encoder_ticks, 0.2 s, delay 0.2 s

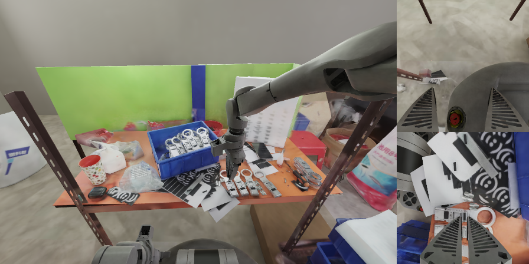R joints 37 -18 -134 -80 46 -27 53, 408 -116 42, 0 0 -100, 97 24 0, 11. L joints 95 -1 1 -114 1 65 0, 215 224 -228, 41 0 -91, 0 -100 0, 119. Base. Camera -121 24 587, 86 1 -50, 0 -100 -1
2472,1839,518,1139,2574,1741,2646,11,3128,2040,2054,746,2057,2789,2050,119,0,0,2048

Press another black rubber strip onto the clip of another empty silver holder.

2456,1911,552,1178,2587,1708,2651,13,3128,2040,2054,746,2057,2789,2050,119,0,0,2048
